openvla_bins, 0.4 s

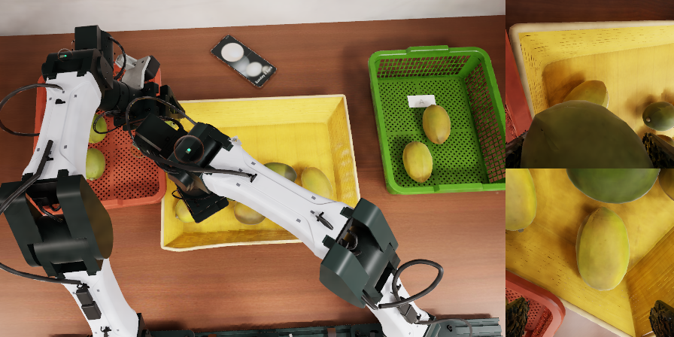R -112 41 797, -16 25 95, 54 83 -13, 80. L -173 -104 840, 51 15 85, 86 -14 -50, 65. Camera 898, -1 -35 -94

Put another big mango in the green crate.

129 128 129 127 128 127 231 129 127 126 129 128 127 171
